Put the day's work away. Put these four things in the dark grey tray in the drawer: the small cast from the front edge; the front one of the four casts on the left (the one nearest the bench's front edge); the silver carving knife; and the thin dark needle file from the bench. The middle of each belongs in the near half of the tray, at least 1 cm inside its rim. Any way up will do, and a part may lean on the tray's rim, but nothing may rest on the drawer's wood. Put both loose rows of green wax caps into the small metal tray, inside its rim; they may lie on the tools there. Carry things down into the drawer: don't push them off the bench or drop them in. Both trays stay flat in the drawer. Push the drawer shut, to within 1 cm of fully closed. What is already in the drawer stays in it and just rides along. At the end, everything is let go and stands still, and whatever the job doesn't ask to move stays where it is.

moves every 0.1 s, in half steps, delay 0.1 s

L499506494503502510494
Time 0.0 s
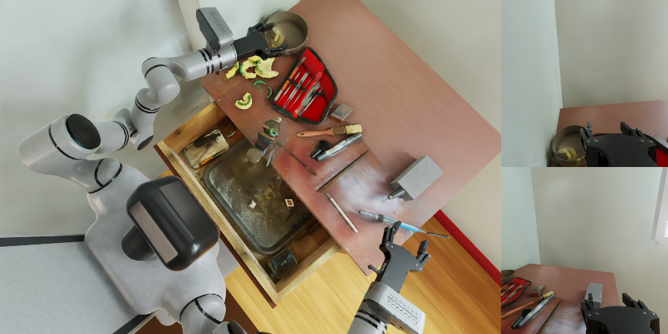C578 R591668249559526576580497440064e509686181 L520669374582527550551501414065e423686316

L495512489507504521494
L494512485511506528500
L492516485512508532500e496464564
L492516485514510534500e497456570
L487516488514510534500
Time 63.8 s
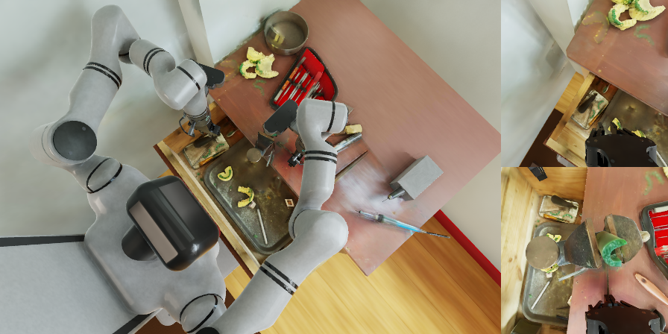C578 R536714303500600500567500574004e528634252 L468708322497600504594504466020e433640351

R500466500
R500444500
R500436500
R500458502
R500484502
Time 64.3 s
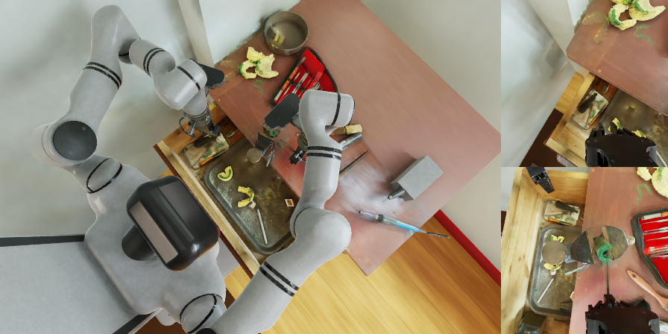C578 R536704303500600499567500574004e529629251 L468708322497600504594504466020e433640351

hold
hold
R492500471500506500497
R483502441500514498497
R494504451500508500497
R492510453500508500497
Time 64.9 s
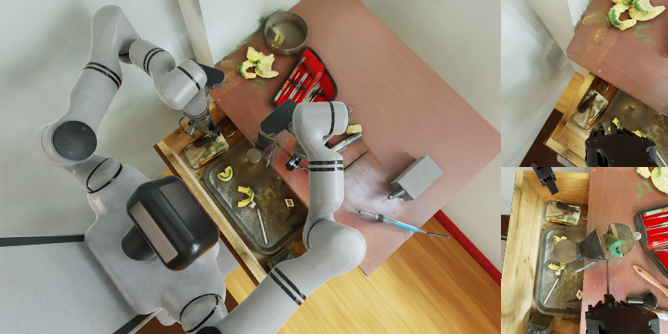C578 R533703296501600500571500570004e535632246 L468708322497600504594504466020e433640351

R483514443500516500497
R479518431498514500497
R490510456500508500497
R485518460500508500497
R480528451500516500497
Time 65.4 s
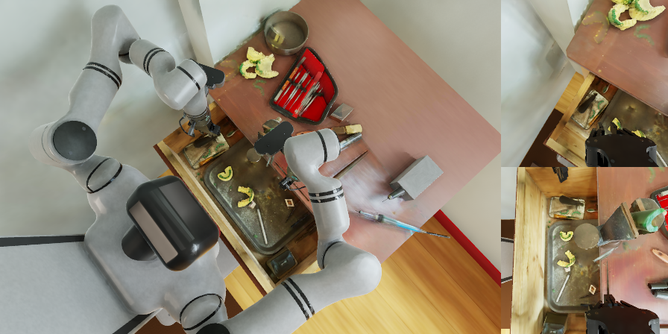C578 R529706284501600500578499562004e542638236 L468708322497600504594504466020e433640351

R476536438500516500497
R487522460500510500497
R488530466500508500497
R481542461502514500497
R474552452500516500497
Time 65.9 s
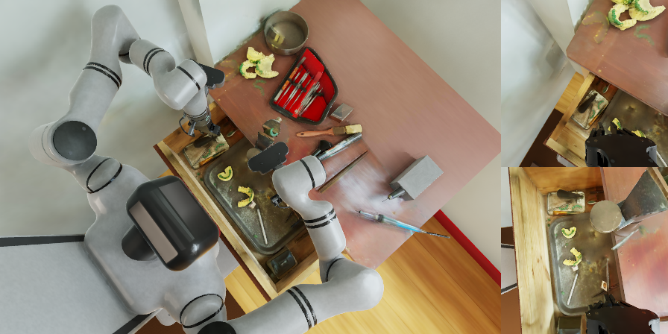C578 R524714273501600500585499552004e545646228 L468708322497600504594504466020e433640351

R484532472500510500497
R484536480500508502497
R483552476502514502497e498532471
R476564467502516502497
R484540482502510500497
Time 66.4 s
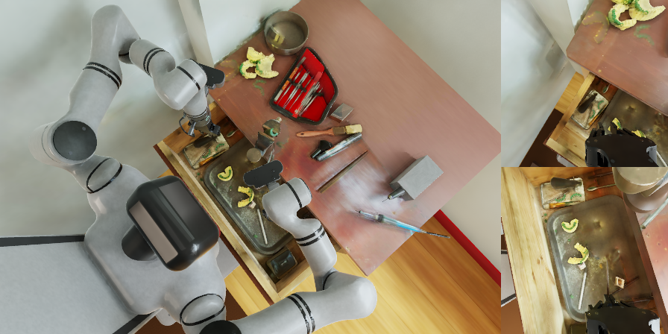C578 R520726265501600500591499541004e544654221 L468708322497600504594504466020e433640351

R487542488500508502497
R487558490502514500497
R486564484500516502497
R489542491500508502497
R494536497500506500497
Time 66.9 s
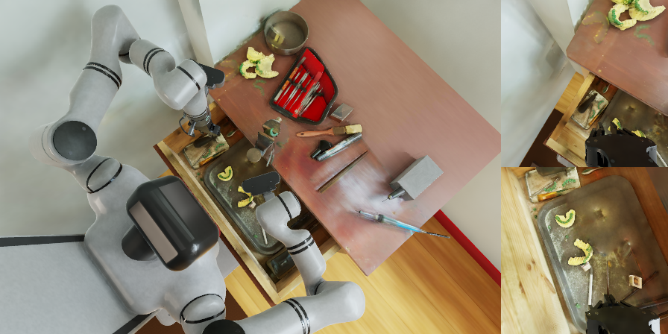C578 R517739261500600500595500532004e542663216 L468708322497600504594504466020e433640351

R496538499502506500497
R496536498500506500497
R498528500
R496520501502504502497
R496518499
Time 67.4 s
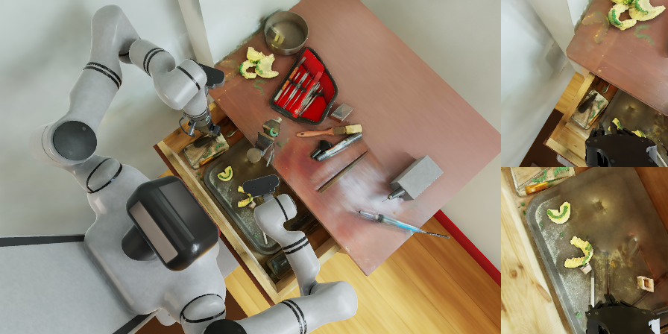C578 R516747261500600500596500527004e539667214 L468708322497600504594504466020e433640351

R498516498
R498514500500502500497
R498514500
R498516500500502500497
R498510500
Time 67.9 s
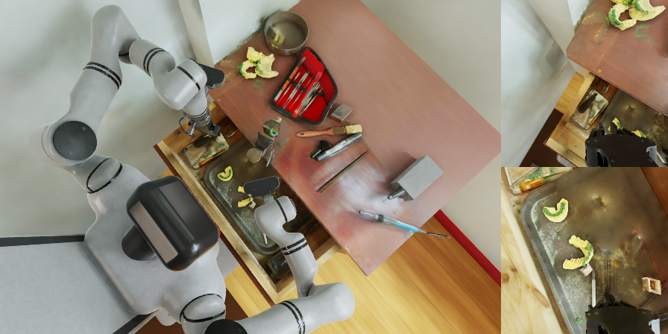C578 R516751261500600500597500526004e538668213 L468708322497600504594504466020e433640351

R498504502500502500514
R498500502500500500513
R500500500500500500510
hold
hold
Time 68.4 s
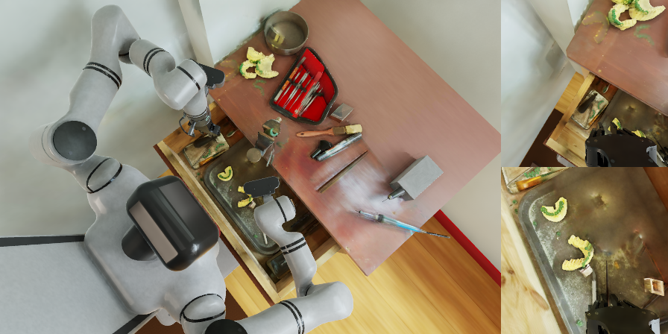C578 R516752261500600500597500525015e538668213 L468708322497600504594504466020e433640351

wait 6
R500474500502502502500
R500448500
R501452494507512511500
R500468488511522522500
R502472470511528524500
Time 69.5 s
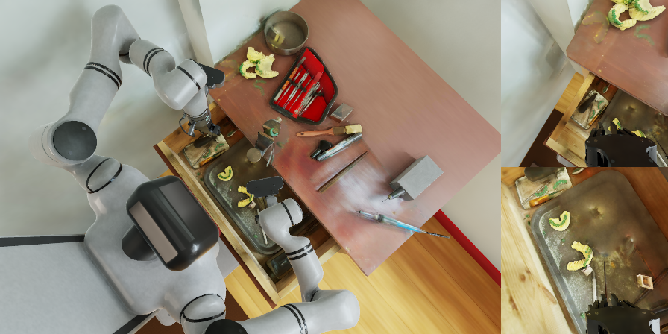C578 R515744261493600504598506520015e540666209 L468708322497600504594504466020e433640351

R499464462511530524500
R495456449509530525485
R496452441507530525485
R495448429505530523493
R494446423505530521500
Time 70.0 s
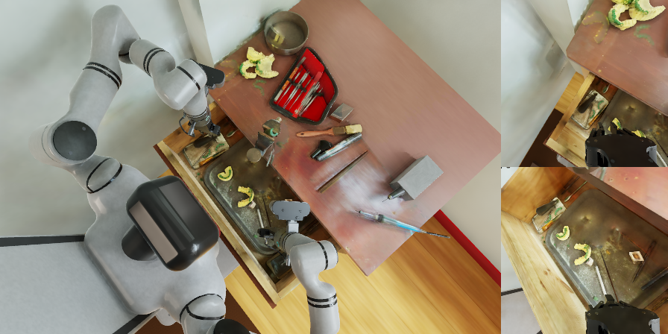C578 R514731248473594519596529493000e538662181 L468708322497600504594504466020e433640351

R491446412505532521500
R488444408503532523500e429460376
R487454412500530518500e427462398
R486466424500526516500
R487470430500522514500
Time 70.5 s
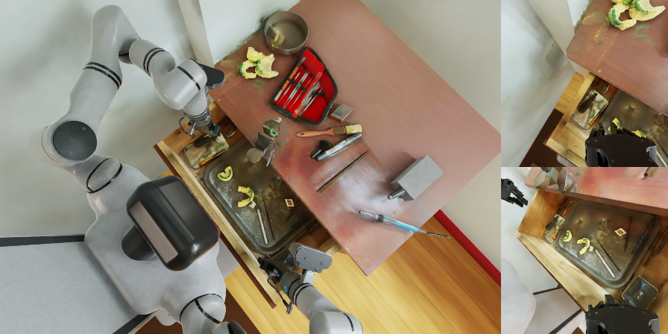C578 R512719230465589530586543473000e526655156 L468708322497600504594504466020e433640351

R491484459499514508500
R490488456499516508500
R487482446503522510500
R484484437500526512500
R480498437500528512500
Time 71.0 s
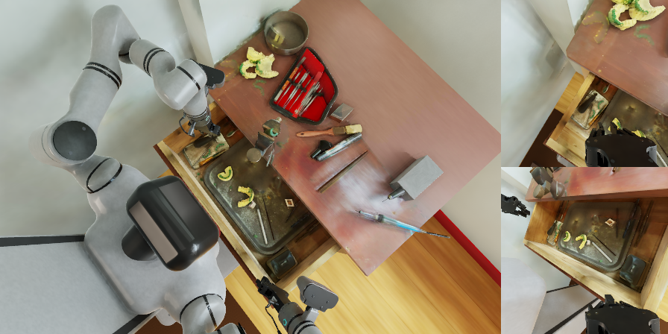C578 R509713216464585538577550461000e508647143 L468708322497600504594504466020e433640351

R476510434502532512500
R482510455503526510500
R481530473503524508500
R480548481505526505500
R480552481503526504500
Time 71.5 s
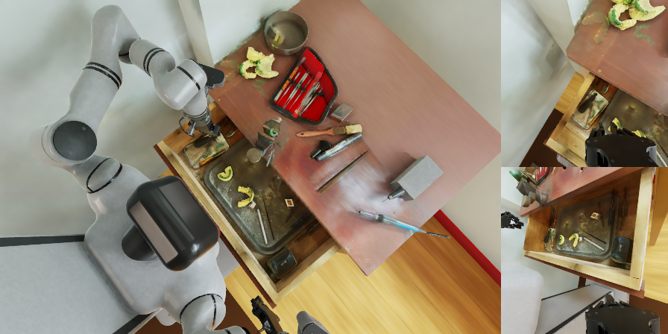C578 R505718204467581547563557447000e488645140 L468708322497600504594504466020e433640351

R486544496502520502500
R491540505502514500500
R493534505504510501500
R496528503502508500500
R498522504500506500500
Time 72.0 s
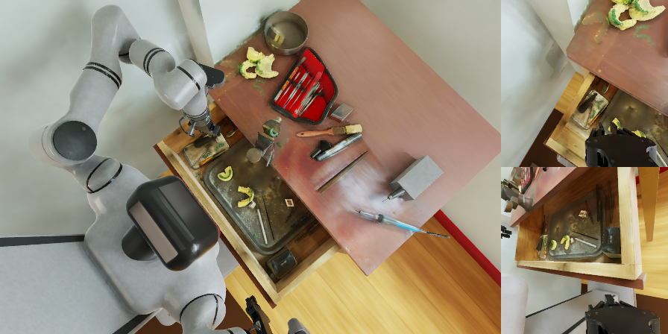C578 R501728203472580553554559440000e476650142 L468708322497600504594504466020e433640351

R498516504502504500500
R499516504502504498500
R498516504500506500500
R498514502
R498514502502504500500
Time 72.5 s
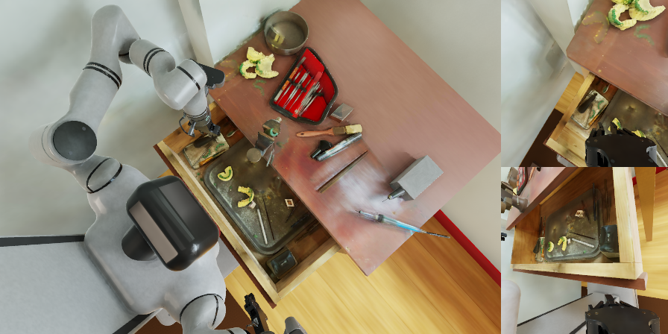C578 R500732204474580555552559438000e473652144 L468708322497600504594504466020e433640351

R500510502e489512509
R500504502
hold
hold
hold
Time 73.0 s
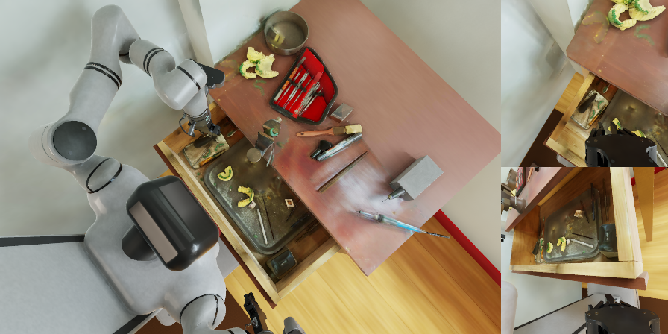C578 R500734204475579556551560438000e473654145 L468708322497600504594504466020e433640351

R511506507
R522510517
R524508519
R522504517
R520500517
R522500517498500498500
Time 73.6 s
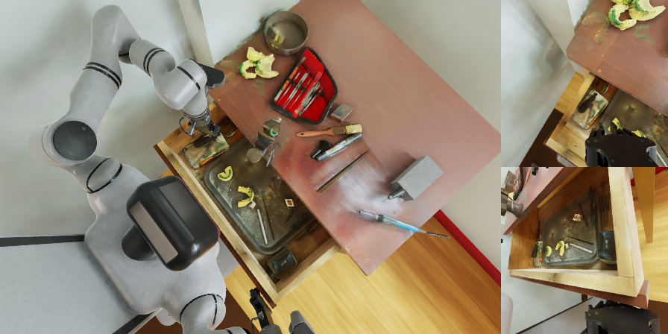C578 R505735208475579556551560438000e477657145 L468708322497600504594504466020e433640351

R528500520
R539496529
R557494542503502492500
R566494549501502490500
R574494554501502490500
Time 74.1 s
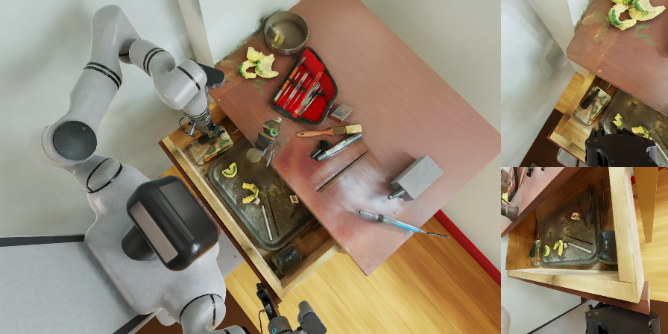C578 R510735212474581553551558437000e485660146 L468708322497600504594504466020e433640351

R577494556501502490500
R559494544503502492500
R559494544503502492500
R563496546501502494500
R553496539501500492500
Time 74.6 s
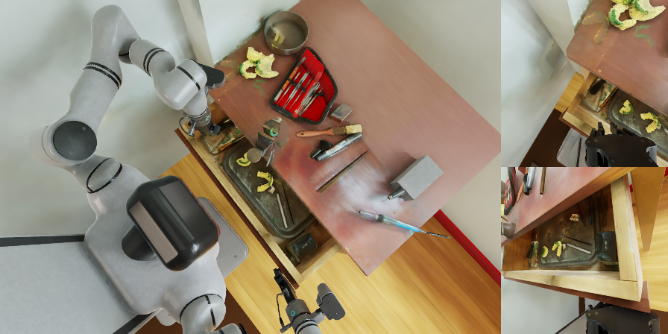C578 R523735222476582552552556435000e499665149 L468708322497600504594504466020e433640351

R559494544503502490500
R563494546501502494500
R555494539501502494500
R561492544501502490500
R561494544501502492500
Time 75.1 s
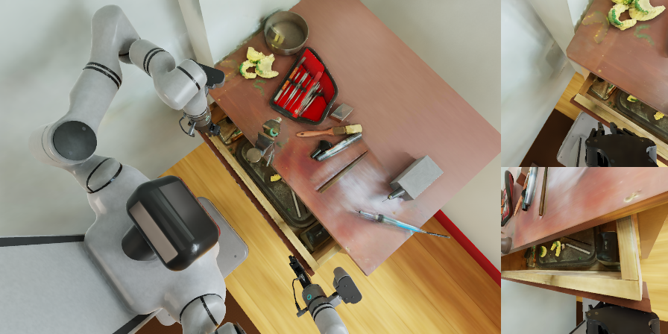C578 R534734231479583551553554435000e511667155 L468708322497600504594504466020e433640351

R550494535503502494500
R546492532503502494500
R543494530
R537494527501502494500e521508523
R535494525501502492500e514508520
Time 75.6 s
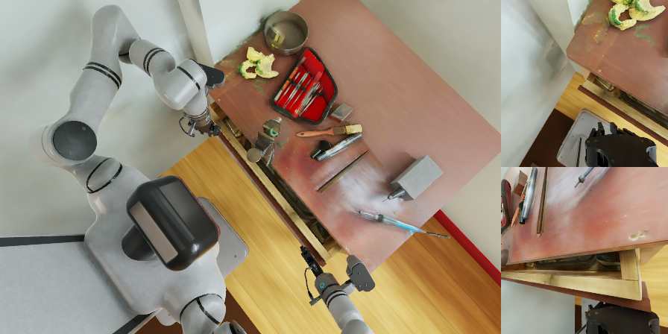C578 R542734237480584550554553434000e520668161 L468708322497600504594504466020e433640351

R529496522
R526496519
R526496519
R524496519
R524494519
